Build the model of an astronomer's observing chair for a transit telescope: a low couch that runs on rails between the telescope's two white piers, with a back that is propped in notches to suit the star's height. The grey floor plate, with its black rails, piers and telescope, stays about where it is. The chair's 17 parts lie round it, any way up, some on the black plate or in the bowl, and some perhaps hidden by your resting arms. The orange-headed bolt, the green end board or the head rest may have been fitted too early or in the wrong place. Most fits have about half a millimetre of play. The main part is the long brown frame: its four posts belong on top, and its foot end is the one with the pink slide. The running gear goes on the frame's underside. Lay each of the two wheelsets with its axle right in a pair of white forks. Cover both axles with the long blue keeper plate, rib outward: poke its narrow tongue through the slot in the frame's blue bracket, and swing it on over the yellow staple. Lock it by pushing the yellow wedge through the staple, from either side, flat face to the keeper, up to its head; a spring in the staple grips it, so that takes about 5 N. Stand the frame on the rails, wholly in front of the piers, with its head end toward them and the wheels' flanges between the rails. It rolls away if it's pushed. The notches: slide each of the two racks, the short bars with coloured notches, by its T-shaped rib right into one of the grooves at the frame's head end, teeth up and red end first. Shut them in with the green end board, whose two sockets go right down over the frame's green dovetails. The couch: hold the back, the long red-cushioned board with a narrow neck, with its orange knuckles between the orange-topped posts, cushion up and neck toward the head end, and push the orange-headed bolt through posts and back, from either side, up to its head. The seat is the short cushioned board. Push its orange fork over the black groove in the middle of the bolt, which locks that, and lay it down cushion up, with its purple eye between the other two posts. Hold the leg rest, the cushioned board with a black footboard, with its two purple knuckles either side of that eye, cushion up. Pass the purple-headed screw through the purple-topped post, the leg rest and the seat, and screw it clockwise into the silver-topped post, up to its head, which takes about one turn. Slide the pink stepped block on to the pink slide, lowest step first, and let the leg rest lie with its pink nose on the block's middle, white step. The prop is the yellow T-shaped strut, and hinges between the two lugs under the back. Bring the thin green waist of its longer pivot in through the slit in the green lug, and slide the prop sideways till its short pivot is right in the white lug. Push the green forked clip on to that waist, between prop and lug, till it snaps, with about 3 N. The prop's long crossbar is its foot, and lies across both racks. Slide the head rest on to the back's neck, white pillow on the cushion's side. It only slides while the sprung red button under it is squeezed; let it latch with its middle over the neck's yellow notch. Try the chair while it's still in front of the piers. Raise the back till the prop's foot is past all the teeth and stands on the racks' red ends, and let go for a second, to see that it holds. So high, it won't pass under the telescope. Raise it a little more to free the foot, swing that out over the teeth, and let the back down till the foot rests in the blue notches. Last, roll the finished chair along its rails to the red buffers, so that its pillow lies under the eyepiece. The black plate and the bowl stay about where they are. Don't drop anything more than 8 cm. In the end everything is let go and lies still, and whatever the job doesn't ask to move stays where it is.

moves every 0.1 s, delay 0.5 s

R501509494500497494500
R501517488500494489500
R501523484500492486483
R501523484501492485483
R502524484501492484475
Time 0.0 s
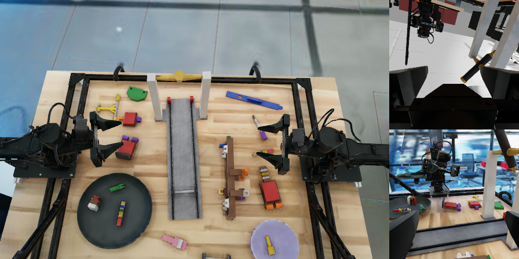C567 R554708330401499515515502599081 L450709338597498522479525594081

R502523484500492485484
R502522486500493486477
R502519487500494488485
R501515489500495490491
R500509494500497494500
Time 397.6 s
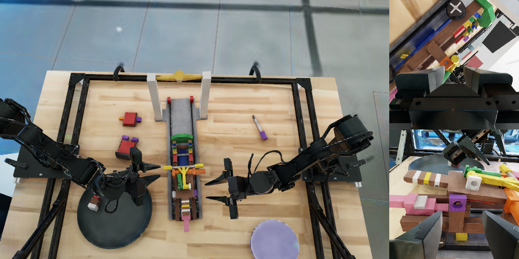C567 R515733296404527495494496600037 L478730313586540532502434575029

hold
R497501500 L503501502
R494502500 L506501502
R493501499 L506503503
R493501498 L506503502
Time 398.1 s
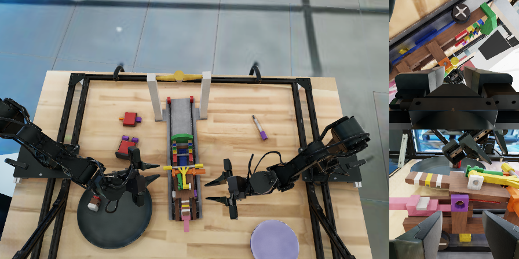C567 R515733295404526494494500600037 L477730314585541534496442582029

R494502499 L505502502
R495501498 L505503502
R496501499 L504501501
R495500499 L504502501
R495501499 L504502502
R495501500 L505502501
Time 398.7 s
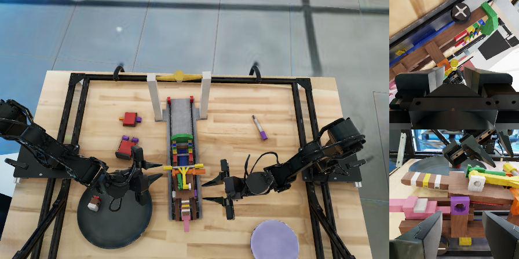C567 R512735295404526494494500600037 L480731315585541534495442582029

R495501500 L504502502
R495501499 L504502501
R495501500 L504502502
R495501499 L504502501
R495502500 L505502501
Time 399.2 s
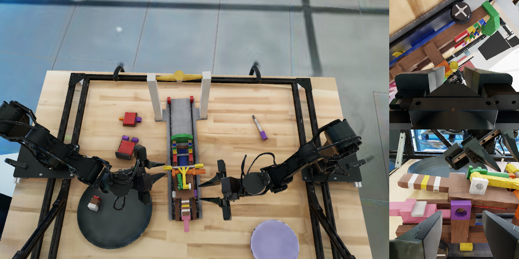C567 R510735295404526494494500600037 L482732316585541534495442582029

R495500499 L504501501
R497500499500500500462 L502501501500500500471
R499500500500500500462 L500501500500500500471
R501500499500500500476 L500501500500500500483
R501501499500500500481 L500500500500500500489
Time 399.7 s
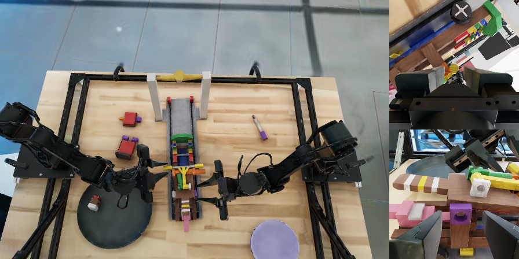C567 R507736295404526494494500600037 L484733317585541534495442582029

R500500500500500500481 L500500501500500501489
R500500500500500500481 L500501500500500501489
hold
hold
hold
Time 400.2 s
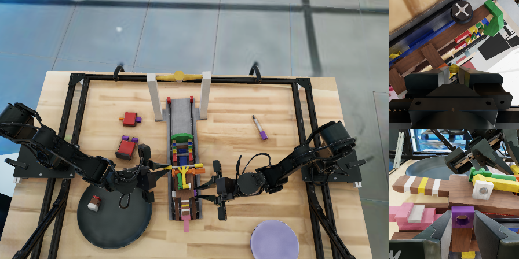C567 R506736295404526494494500600020 L485734317585541534495443582013

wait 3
L500494502503500500490
L499489504505500500490
L500485505506501501490
L500488505505500500490
L500489507
L499490510500500499490
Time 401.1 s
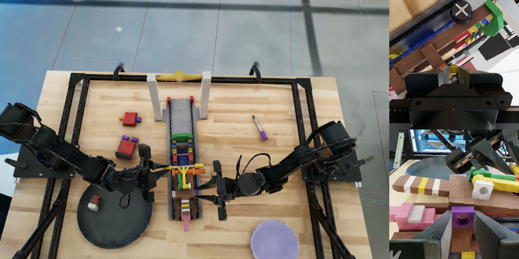C567 R506736295404526494494500600020 L485733317585541534496442581013

L499489512
L499492509499500500490
L499493511498499500490
L499494513
L499495515498500500490
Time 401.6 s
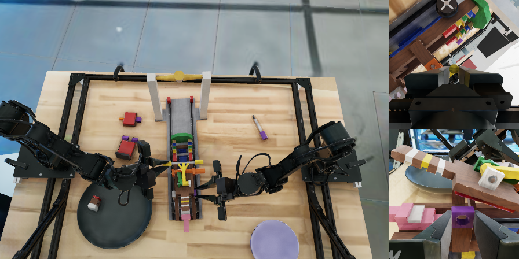C567 R506736295404526495494500600020 L485728320585539536496437577013

L499497512
L499499512498500500490
L499500514497500499490
L499501515
L499501512498500500490
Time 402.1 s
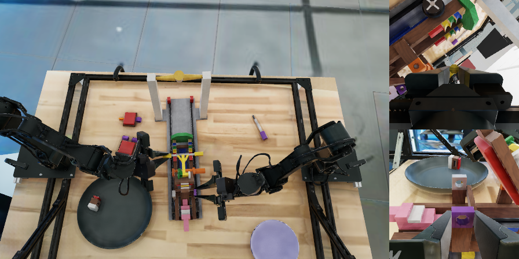C567 R506736295404526495495500600020 L484724326585540535496439579013

L499504511497500500490
L498507512497500500490
L499508513497500500490
L499506510497501500490
L500509507494501500490
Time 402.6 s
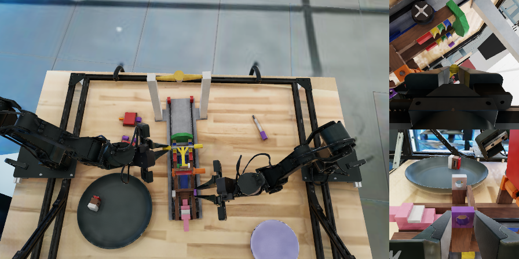C567 R506736295404526495495500600020 L484725332585541534496442581013

L500510506492500499490
L500511505491501499490
L500509504493501499490
L500508503492500499490
L500509501491500499490
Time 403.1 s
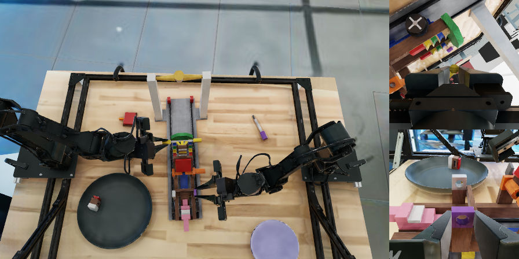C567 R506736295404526495495500600020 L483728338585543531496447585013

L500508500490500499490
L501507500491501499490
L500506500494501500490
L500505500495500499490
L500505499494500499490
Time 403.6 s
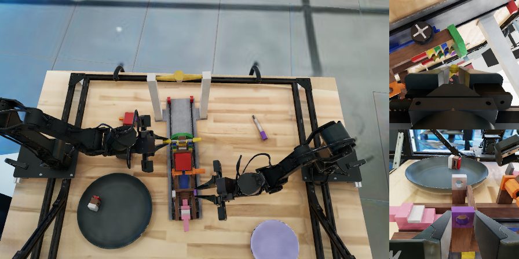C567 R506736295404526495494500600020 L483733340585547525495461592013

L500505500494500499490
L501505499494501500490
L501504499495501500490
L501504500495500499490
L501504500496500499490
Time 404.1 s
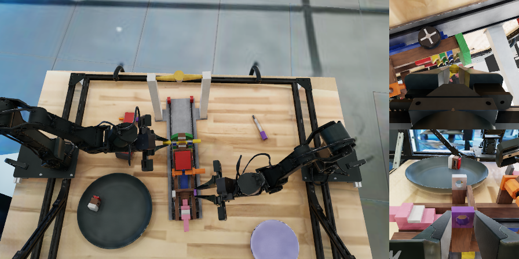C567 R506736295404526495494500600020 L483736340585549519495472596013

L500505499496500499490
L499505500496500500490
L500504500496500500490
L501503500497500499490
L501504500
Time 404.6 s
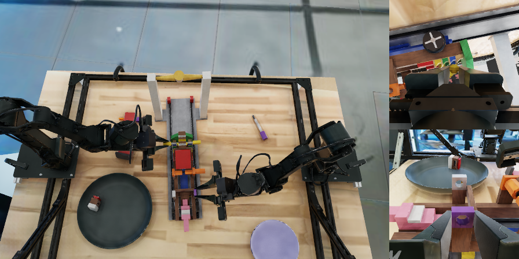C567 R506736295404526495494500600020 L483739340585550514495481598013

L500504501
L500502501
hold
hold
hold
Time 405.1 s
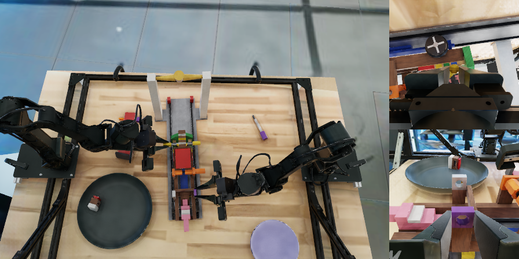C567 R506736295404526495494500600020 L483741340586550512494486599013

hold
L500501499499501501514
L500500500499500500514
L500500500500500500511
hold
hold
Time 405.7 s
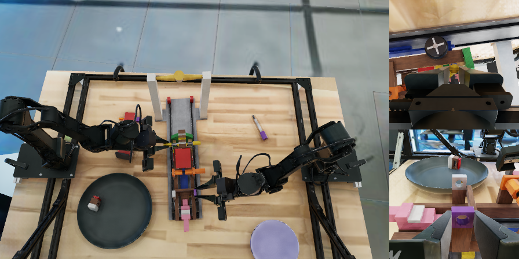C567 R506736295404526495494500600020 L483742340586550512494487599013

hold
hold
hold
hold
hold
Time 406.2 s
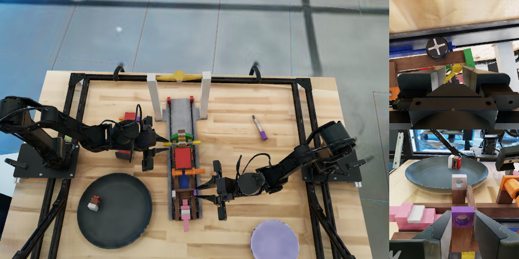C567 R506736295404526495494500600020 L483742340586550511495487599025

hold
L495497499
L490494498
L487493498
L486494498
L487496502499500502500
L487498505499500504500
L486500507499500505500
L487501506499501505500
L490500506499501504500
L490502507499501505511
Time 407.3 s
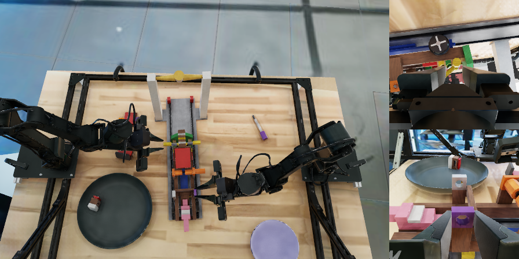C567 R506736295404526495494500600020 L478739340585551511494487599025

L491503509499501505511
L490504510499501506507
L490503510499501506500
L489503510499501506500
L490504509499500506500
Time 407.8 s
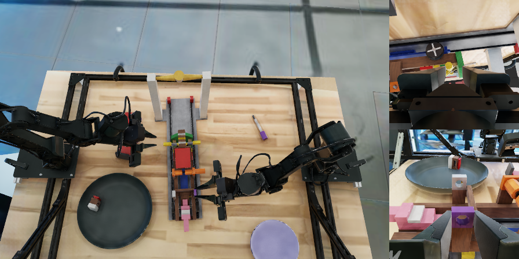C567 R506736295404526495494500600020 L472739343581558509496489599029

L491502509500501506515
L491503510499501506515
L490504510499501506509
L490503511499500506500
L489504510499500507500
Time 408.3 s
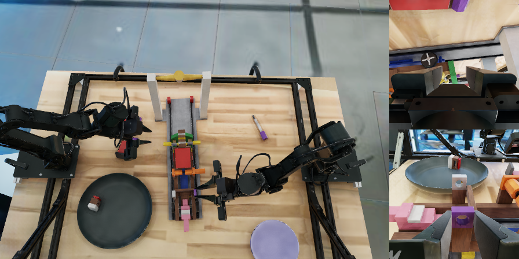C567 R506736295404526495494500600020 L467741348574566507498491600036

L490503509499501506500
L490504509499501506515
L490504509499501506515
L489505510499501507509
L490504510499501506500
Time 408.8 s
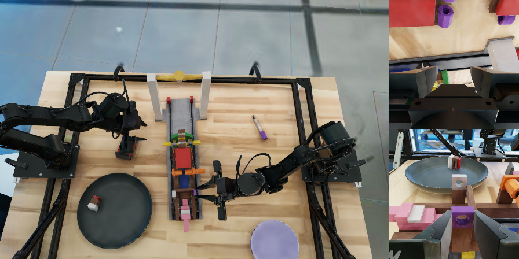C567 R506736295404526495494500600020 L462742353567574506500492600050

L490504510499500506500
L490504510499500506500
L490503510499501506513
L490503510498501507513
L490503510498501507508
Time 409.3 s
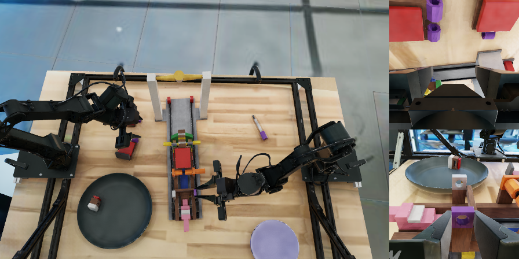C567 R506736295404526495494500600020 L457744358559581504503494600065

L490504509499501506500
L491503508499501505500
L492503508499500505500
L493503506499500504500
L493503506500500504500
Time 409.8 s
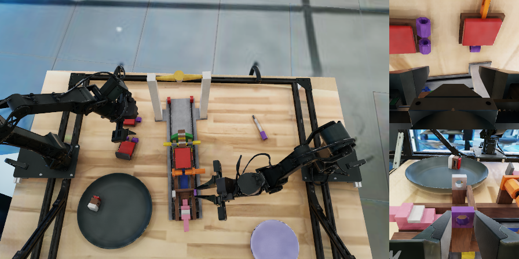C567 R506736295404526495494500600020 L452746363549587501504496600077

L494502506500501504500
L494502506499500504500
L495501505
L496502504500500502500
L496502503500501503500
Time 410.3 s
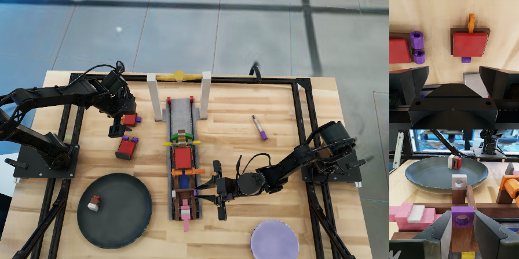C567 R506736295404526495494500600020 L448747366543590500505498600077

L496501504
L496501504499500503500
L497501504
L497502503499500502500
L496502503500501502500
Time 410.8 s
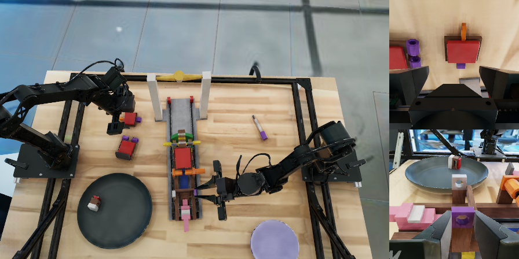C567 R506736295404526495494500600020 L445748369538592499506499600077

L496501504500500503500
L496501504
L497501503499500502500
L497501503
L497502503500501502500
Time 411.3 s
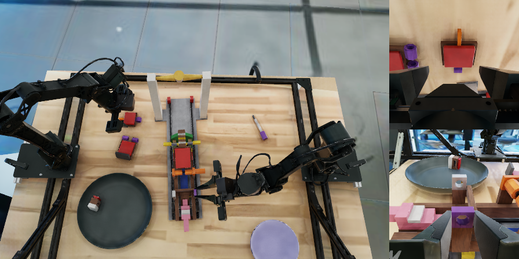C567 R506736295404526495494500600020 L444748371535594498506500600077

L499501502
hold
hold
hold
hold
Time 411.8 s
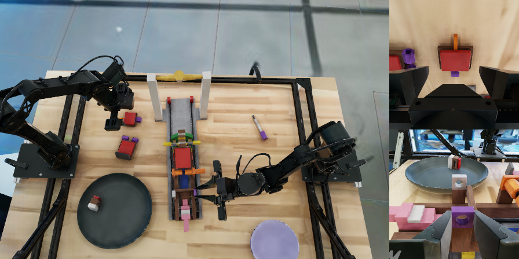C567 R506736295404526495494500600020 L442749372532595497507500600077

L500503500
L501506500
L502508500
L502507500
L501507500
L501506500
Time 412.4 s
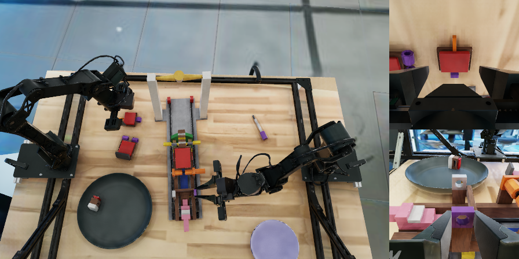C567 R506736295404526495494500600020 L442749372531595498507500600077

L501505500
L501505499
L501505499
L502505500
L502505500
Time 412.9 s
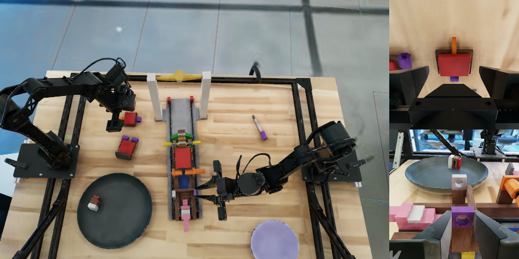C567 R506736295404526495494500600020 L443752372531595498507500600077

L501505500
L501505500
L501506500
L502505501
L501505499
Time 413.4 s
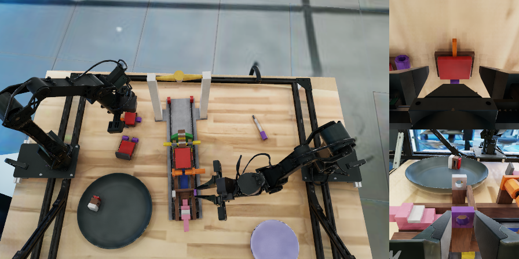C567 R506736295404526495494500600020 L444755372531595498507500600077

L500503500499499500460
L499501500499499500460
L499500500500500500460
L501500499500500500460
L500500499500500500460
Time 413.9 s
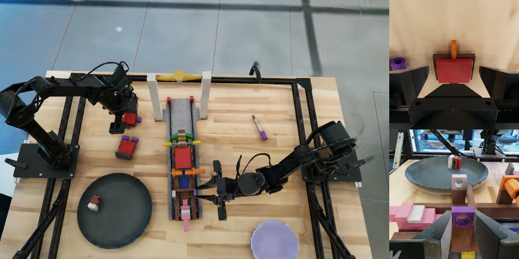C567 R506736295404526495494500600020 L444757372531595498507500600077

L500500501500500500460
hold
hold
hold
hold
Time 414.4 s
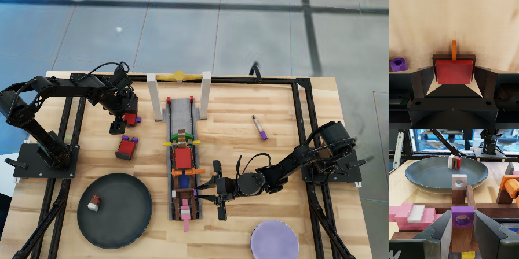C567 R506736295404526495494500600020 L444757372531595497507501600059

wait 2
L500494500
L500488499
L500485499500501500490
L500485499
L501487496500504499490
L503489491499507499490
L503490489499509499490
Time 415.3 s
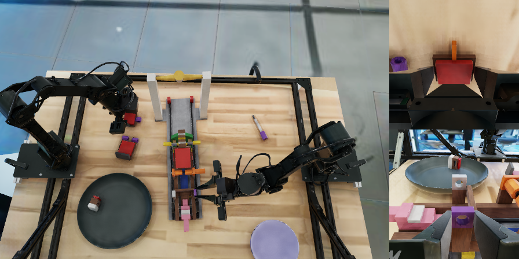C567 R506736295404526495494500600020 L444755372531595497506501600059

L503490489499509499490
L503490490499508498490
L503492489499507499490
L504493488499506499490
L505492488499505499490
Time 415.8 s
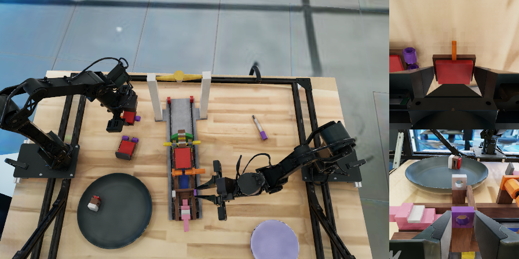C567 R506736295404526495494500600020 L445749369531595493515502599059

L505492488499505499490
L504492488499505499490
L504492488500505499490
L505492487500505499490
L505492489500505499490
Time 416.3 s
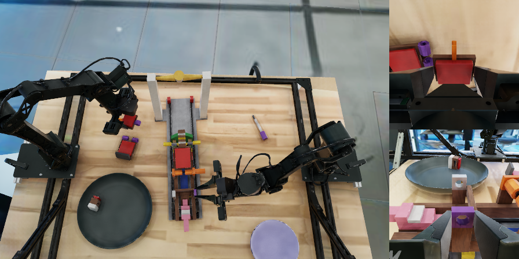C567 R506736295404526495494500600020 L447745364532594488526503596059

L505493489499504499490
L505493488499504499490
L505493487499504499490
L506493487500504499490
L506493487500504499490
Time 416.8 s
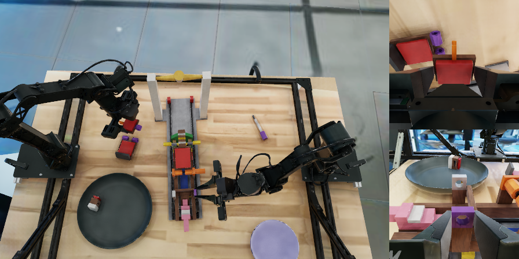C567 R506736295404526495494500600020 L449741357532593484535504594059

L505494487499504500490
L505493488499504499490
L505493488499504499490
L504495492
L505495492500503499490
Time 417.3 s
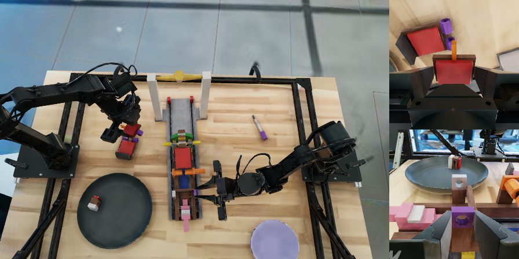C567 R506736295404526495494500600020 L451738351532593481541504591059

L505495489500503500490
L506494486499504499490
L506494488499503499490
L506494488499504499490
L506494487500504499490
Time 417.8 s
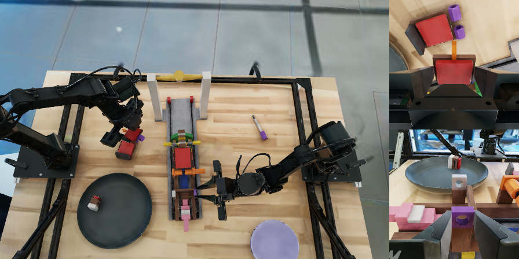C567 R506736295404526495494500600020 L453735346532592478546505588059

L506495487500504500490
L506494488499504499490
L504496492
L505496492499502499490
L506495489500503500490
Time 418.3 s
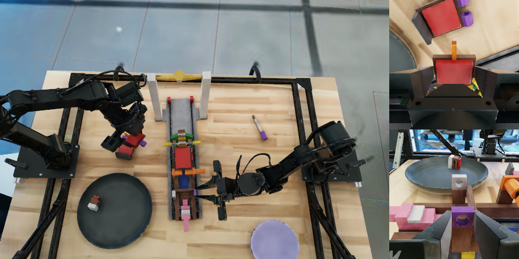C567 R506736295404526495494500600020 L456732340531592475553505585059

L507495488500504500490
L507496488499504499490
L507496488499504499490
L508495487499504499490
L508494488499503499490
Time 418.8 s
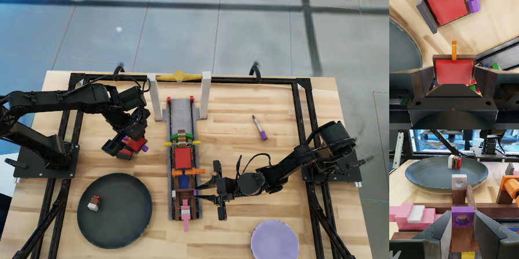C567 R506736295404526495494500600020 L458730335531591472557506582059

L507495488499504499490
L504497492
L505497492500503500490
L507497490499503500490
L509496487499504499490
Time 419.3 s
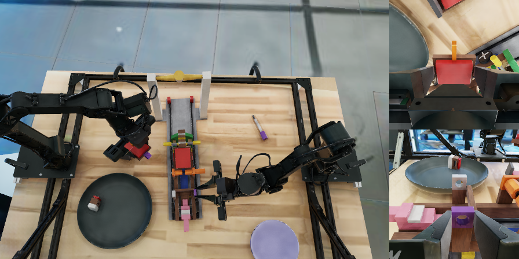C567 R506736295404526495494500600020 L462728329530590469562506578059

L508496488499504499490
L508496488499504499490
L508496488499504499490
L509496488499504499490
L508496488499504499490
